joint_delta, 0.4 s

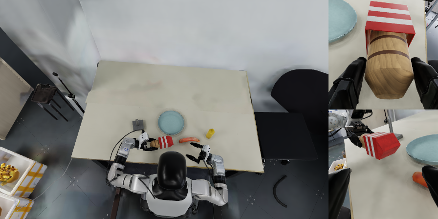R joints -2 -40 -6 -7 44 12 69, 228 -113 96, 35 94 -3, 91 -34 -24, 82. L joints -21 51 -6 -4 -35 27 -67, 254 97 75, 16 -92 -37, -93 -27 25, 48. Camera -95 42 1193, 47 1 -88, 7 -100 2

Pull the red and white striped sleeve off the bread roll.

R505561519421604607390500 L512441546521369580502498
